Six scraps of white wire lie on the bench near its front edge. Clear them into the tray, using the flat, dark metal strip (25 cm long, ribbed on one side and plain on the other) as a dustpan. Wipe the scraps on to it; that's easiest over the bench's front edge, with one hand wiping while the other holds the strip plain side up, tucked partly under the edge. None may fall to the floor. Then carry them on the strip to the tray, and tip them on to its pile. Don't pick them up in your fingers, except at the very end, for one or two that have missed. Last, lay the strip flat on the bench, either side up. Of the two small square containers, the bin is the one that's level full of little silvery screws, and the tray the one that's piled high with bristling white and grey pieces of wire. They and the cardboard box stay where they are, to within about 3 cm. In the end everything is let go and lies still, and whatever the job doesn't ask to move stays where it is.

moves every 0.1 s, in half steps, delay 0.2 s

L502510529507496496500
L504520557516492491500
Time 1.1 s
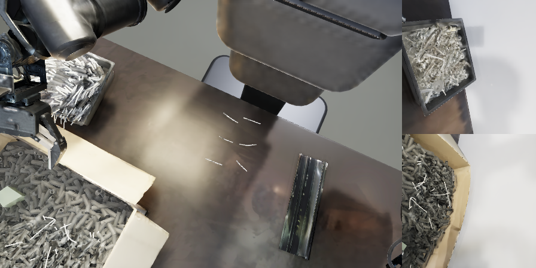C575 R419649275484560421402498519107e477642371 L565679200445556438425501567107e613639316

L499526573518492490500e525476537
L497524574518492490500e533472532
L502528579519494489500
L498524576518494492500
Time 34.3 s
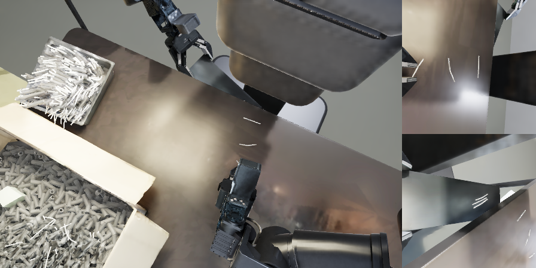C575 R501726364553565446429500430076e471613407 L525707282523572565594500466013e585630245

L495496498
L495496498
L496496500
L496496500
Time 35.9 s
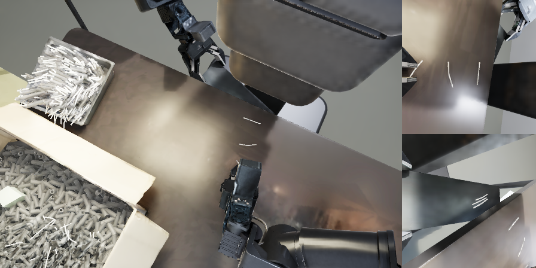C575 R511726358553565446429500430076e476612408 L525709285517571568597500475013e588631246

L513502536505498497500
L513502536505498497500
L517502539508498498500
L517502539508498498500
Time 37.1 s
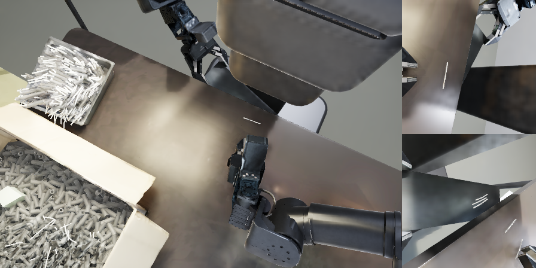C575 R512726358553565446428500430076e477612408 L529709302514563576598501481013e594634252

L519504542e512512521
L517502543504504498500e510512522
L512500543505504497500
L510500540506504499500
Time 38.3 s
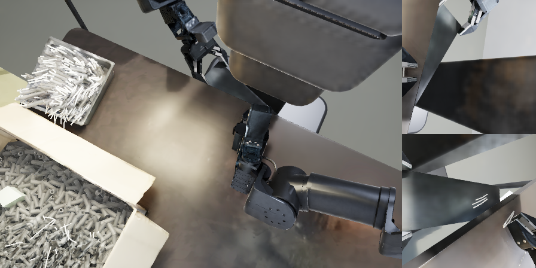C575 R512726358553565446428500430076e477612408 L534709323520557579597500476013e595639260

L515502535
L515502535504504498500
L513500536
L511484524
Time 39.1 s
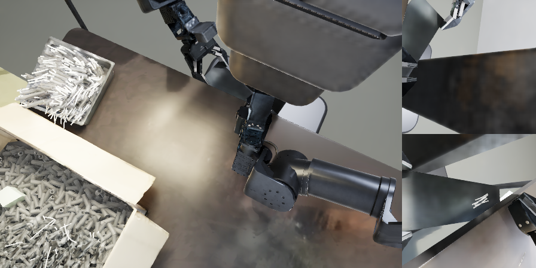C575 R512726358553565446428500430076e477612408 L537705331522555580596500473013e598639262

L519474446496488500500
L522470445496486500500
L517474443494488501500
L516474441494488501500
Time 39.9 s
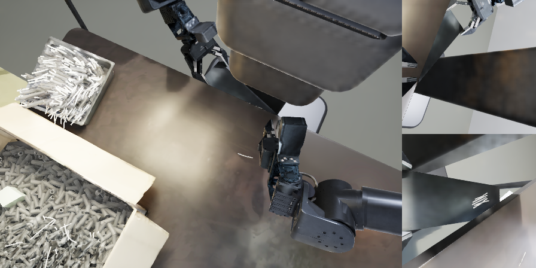C575 R512726358553565446428500430076e477612408 L545694308508559580600499491013e618627254

L517476443494488501500
L509486467496492502500
L508488473498494501500
L509486475498494501500
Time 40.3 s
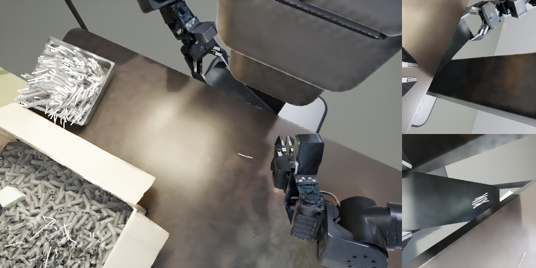C575 R512726358553565446428500430076e477612408 L548689298501562578600499499013e625620251

L507488471496494502500
L506488478
L506492481498496501500
L506494485
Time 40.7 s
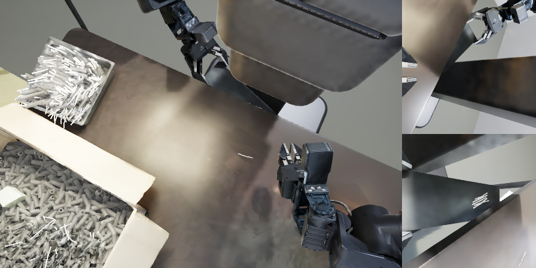C575 R512726358553565446428500430076e477612408 L550687293498563578600500503013e628617250

L503494489
L501494490500498500500
L503494489
L506496490497498499500
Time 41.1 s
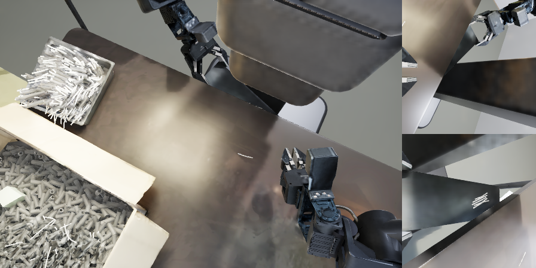C575 R512726358553565446428500430076e477612408 L550686290496563577600500505013e629615250

L504496491
L502496495
hold
hold
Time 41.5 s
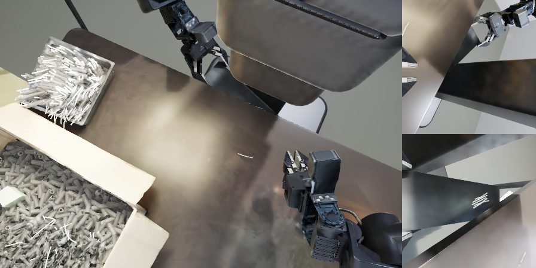C575 R512726358553565446428500430076e477612408 L551685288496564577600500506013e630614249

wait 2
L476516506500506500500
L452530513502514499500
L443532517503516501500
L447536520503516501500
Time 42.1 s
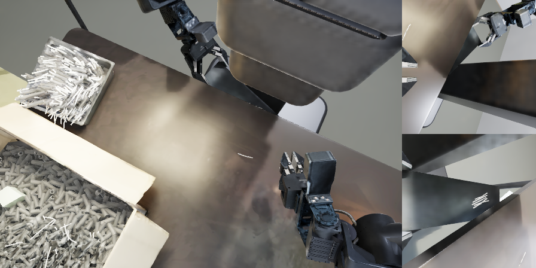C575 R512726358553565446428500430076e477612408 L548686288498565576600500503013e626616249

L445538521502518499500
L447536520502518499500
L447536520503518501500
L444538519504518498500
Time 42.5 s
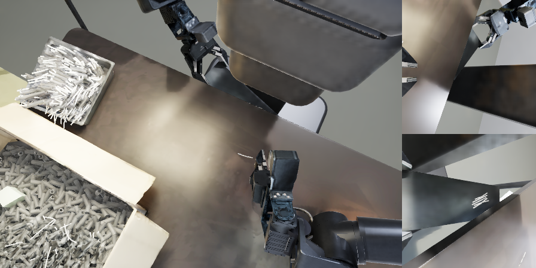C575 R512726358553565446428500430076e477612408 L536693291506564577600500492013e611627249

L447536520504516498500
L447536520502516499500
L449540519501518497500
L451536518502518499500
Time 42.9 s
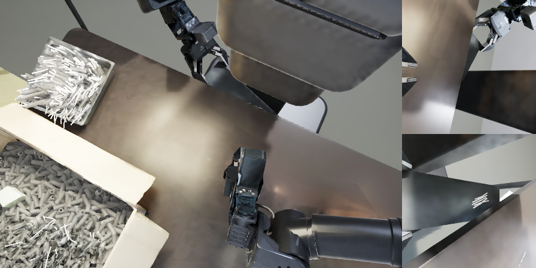C575 R512726358553565446428500430076e477612408 L525700294515562577598501480013e593633250

L473534517502512499500
L490536519503506496500
L502528517
L506516515
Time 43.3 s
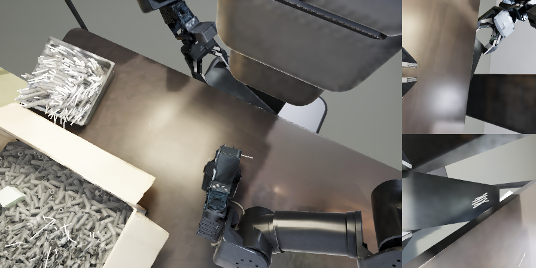C575 R512726358553565446428500430076e477612408 L516706296522561576596501472013e578636254

L517508523e503498496
L523504533504502498500e511500496
L529504532505504497500
L527504533
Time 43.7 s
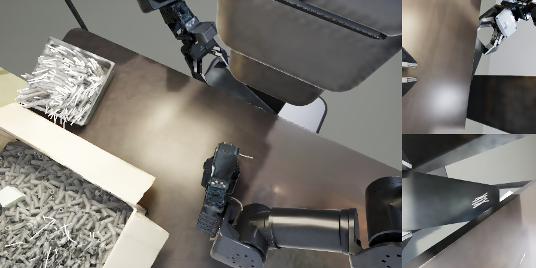C575 R512726358553565446428500430076e477612408 L517709300522560577596501472013e576636255

L529504536504502498500
L530504538505502497500
L530504538
L530504538
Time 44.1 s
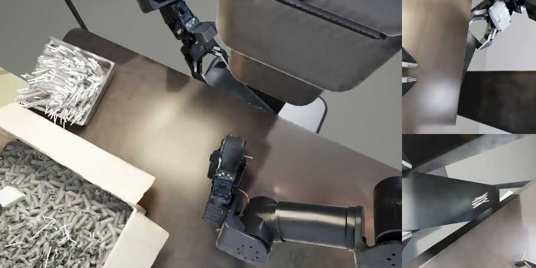C575 R512726358553565446428500430076e477612408 L521709305523558578596501471013e580637255

L530502538504502498500
L530502538
L530504538504502498500
L530502538
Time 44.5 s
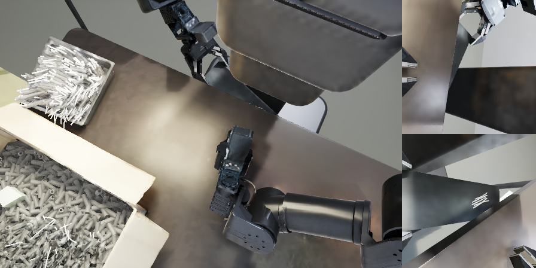C575 R512726358553565446428500430076e477612408 L525709311524556579596500471013e584638256

L532502537504502498500
L530502538
L530504538
L530502538
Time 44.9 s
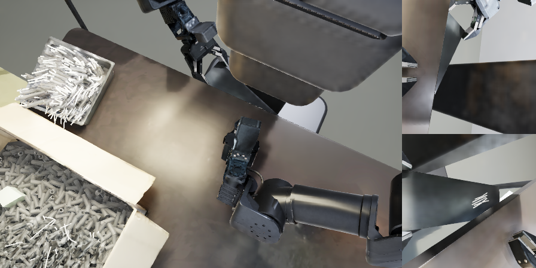C575 R512726358553565446428500430076e477612408 L529709316524555580596501471013e588639258

L529502536
L528500535
L525500534
L525502532
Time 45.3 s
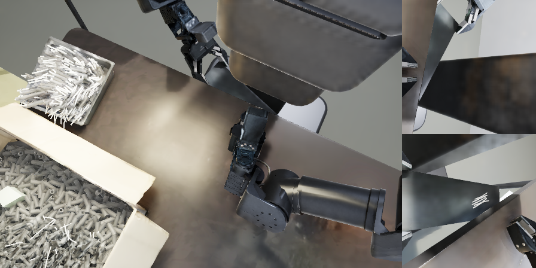C575 R512726358553565446428500430076e477612408 L533709321524555580596500471013e591639259

L524502530
L525502529
L524500530
L524500530
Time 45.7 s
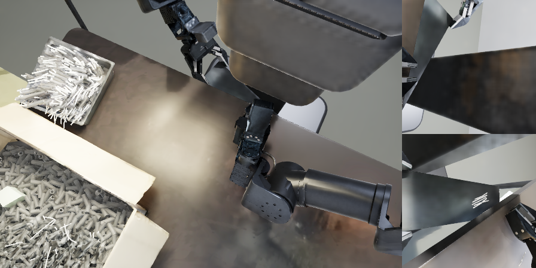C575 R512726358553565446428500430076e477612408 L537709326524555580596500471013e594639261

L518484520
L515470510
L516464480502494499500e542488493
L518466454502488499500e555478484
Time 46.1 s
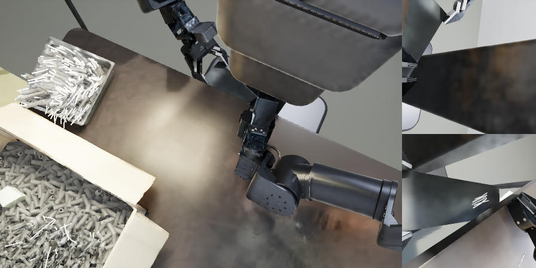C575 R512726358553565446428500430076e477612408 L540707330524555580596500471013e598639261

L515474448500486500500
L513474449498488501500
L513472440498486501500
L512476443498486501500
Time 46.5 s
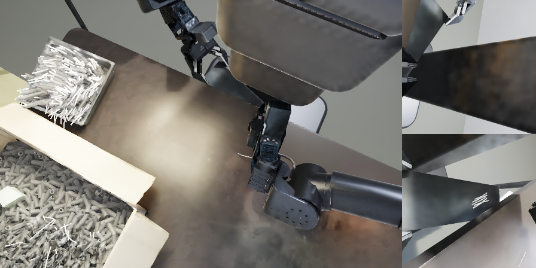C575 R512726358553565446428500430076e477612408 L543700322519554582597500478013e607635258

L512476443500486500500
L513472440500486500500
L512476443498488501500
L512474443498488501500
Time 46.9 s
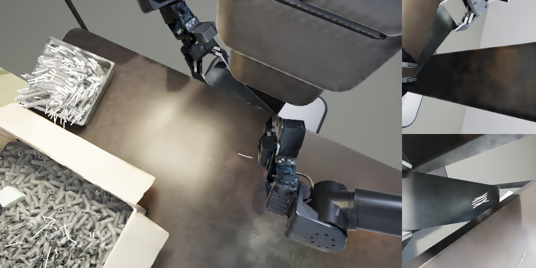C575 R512726358553565446428500430076e477612408 L545696312512554584599500486013e614630254

L514474442498486501500
L513478445498488501500
L508486468498494501500
L504488475498494501500
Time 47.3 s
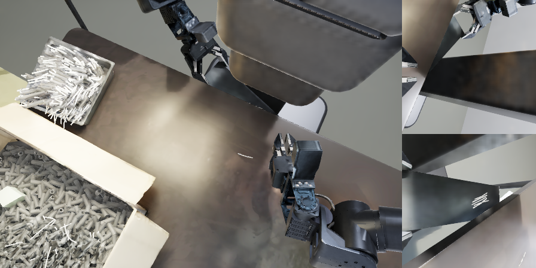C575 R512726358553565446428500430076e477612408 L549690299503554584600500497013e622622251

L504486475500494500500
L505490472498494501500
L505490479498496501500
L505492484500496500500
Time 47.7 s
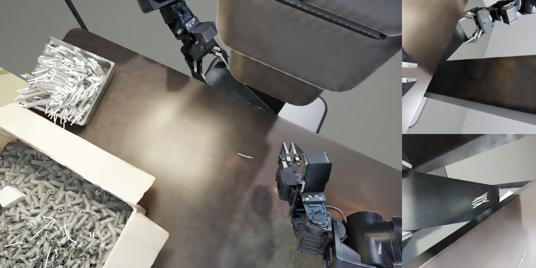C575 R512726358553565446428500430076e477612408 L550687293499555584600500502013e625619250

L504494486e510496506
L504496486500496500500
L504496491
L504496491500496500500
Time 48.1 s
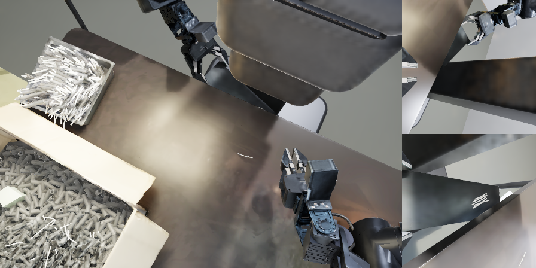C575 R512726358553565446428500430076e477612408 L550685290497555583600500504013e627617249

L504496491
L503498496
hold
hold
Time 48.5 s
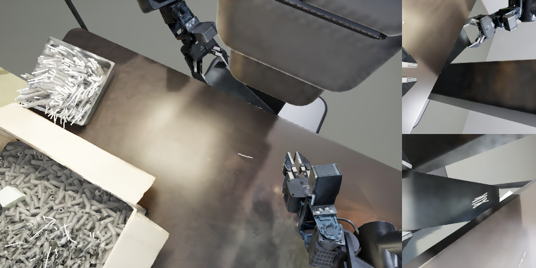C575 R512726358553565446428500430076e477612408 L551684288495555583600500506013e627617249

hold
L479520503500510500500
L455538506500518500500
L445544512501522502500
L449546515500522500500
L447548511497524499500
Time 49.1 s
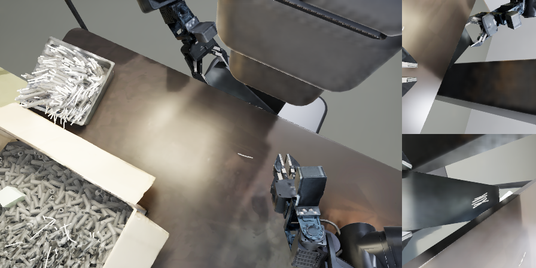C575 R512726358553565446428500430076e477612408 L545689288501555583600501498013e619622249

L449546512498524501500
L449548512500522500500
L451552511499522498500
L456546511499520498500
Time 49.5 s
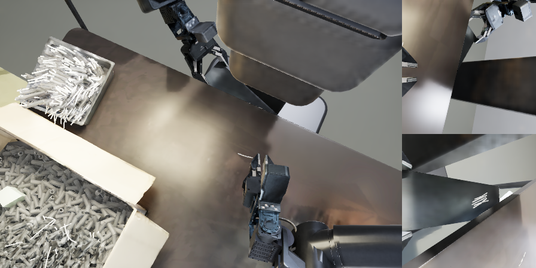C575 R512726358553565446428500430076e477612408 L535698289514556581598501482013e601631249

L477538513501514497500
L495536516503508496500e450502505
L506528515e473496497
L509516509
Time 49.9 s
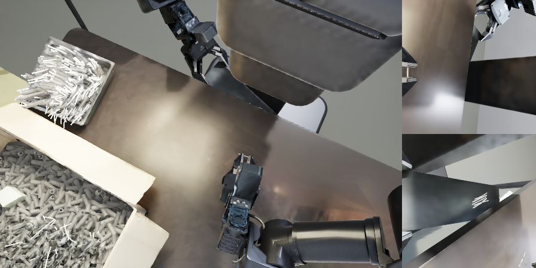C575 R512726358553565446429500430076e477612408 L527706291523556580596502472013e585635252

L511506519
L514502533
L519502542
L519504542
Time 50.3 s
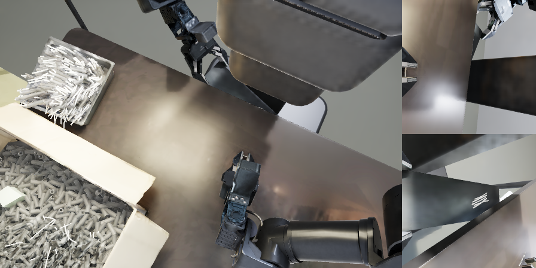C575 R512726358553565446429500430076e477612408 L527709294524556580596501471013e582635252

L517504543
L517502543504502498500
L519502542
L519502542
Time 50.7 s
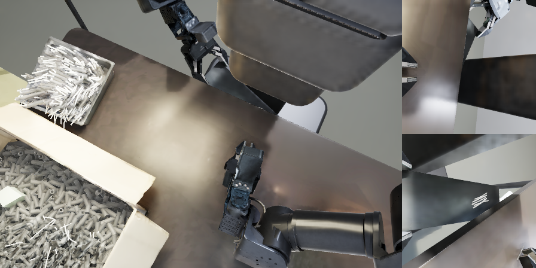C575 R512726358553565446429500430076e477612408 L530709301524555580596501471013e586636253

L519502542
L520502544
L520502544
L518502545
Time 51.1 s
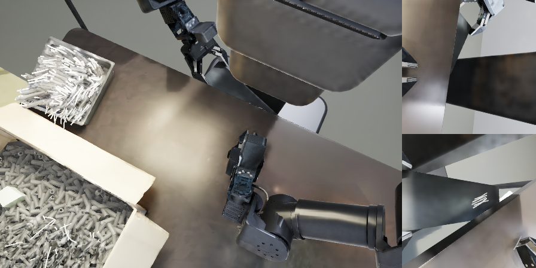C575 R512726358553565446429500430076e477612408 L532709308524555580596501471013e589637255

L517502543
L519502542
L519502542
L519500542
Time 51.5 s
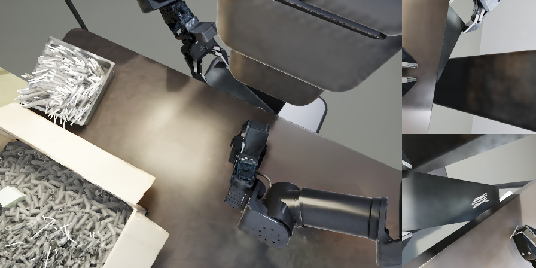C575 R512726358553565446429500430076e477612408 L533709314524555580596501471013e591638257

L518500540
L517502539
L517502534
L517500534
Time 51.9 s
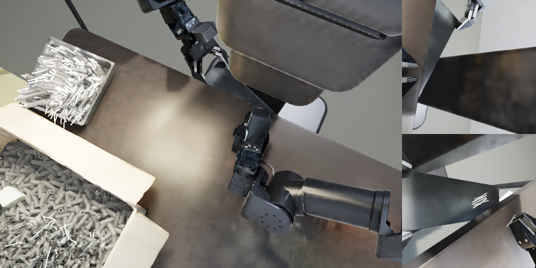C575 R512726358553565446429500430076e477612408 L536709321524555580596501471013e593639259

L516500533
L516500533
L516502533
L516502533
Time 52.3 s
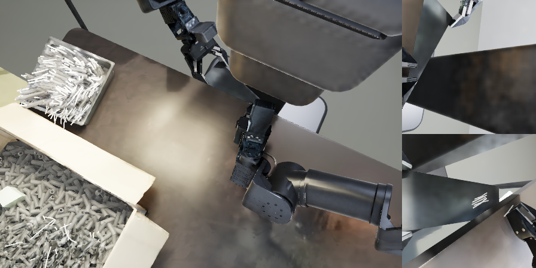C575 R512726358553565446429500430076e477612408 L537709326524555580596501471013e595639261

L514484522504500498500
L513468511
L515464478500494500500
L517466452500488500500
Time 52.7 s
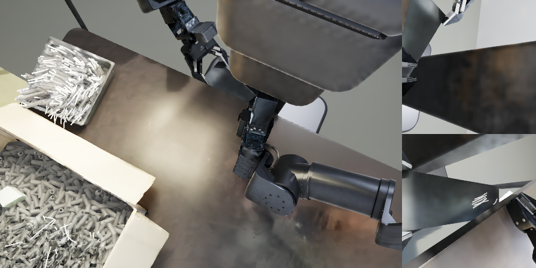C575 R512726358553565446429500430076e477612408 L539707330524554581596500471013e597639261

L515474444498488501500
L512474443498488501500
L513472440500486500500
L513476440498486501500
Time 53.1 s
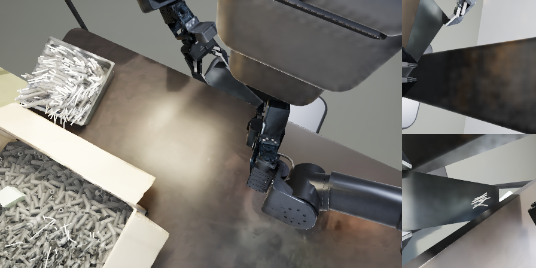C575 R512726358553565446429500430076e477612408 L542700322519554582597500478013e606635257

L513474440498486501500
L515472439498486501500
L512476443498488501500e539472492
L512474443498486501500e538472495
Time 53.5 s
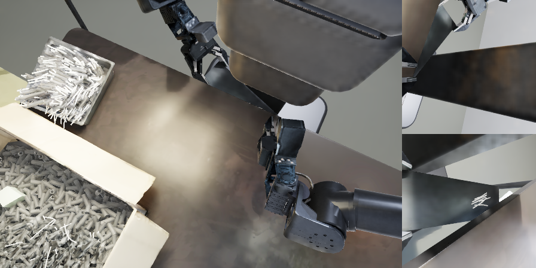C575 R512726358553565446429500430076e477612408 L545695311510554584599500488013e614629253

L515474444500486500500
L515478448500488500500
L508486468498494501500
L506488474497494499500
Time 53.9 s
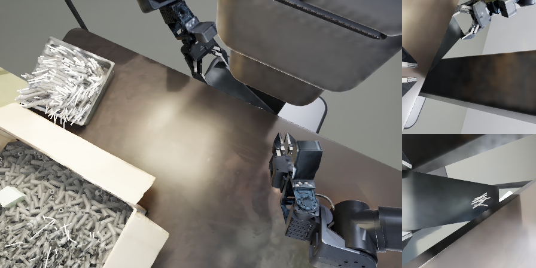C575 R512726358553565446429500430076e477612408 L548690299502554584600500497013e622623251

L506486474500494500500
L506488469498494501500
L504492475498494501500
L504492482
